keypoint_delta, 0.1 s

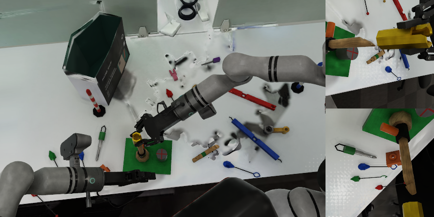R -67 792 217, -78 49 -39, 45 0 -89, 25. L -43 795 112, 78 61 11, 61 -79 9, 30. Camera 1017, 0 93 36, 100 0 0

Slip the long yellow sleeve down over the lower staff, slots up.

R504507500509499478487500522 L500500500502496501497503500
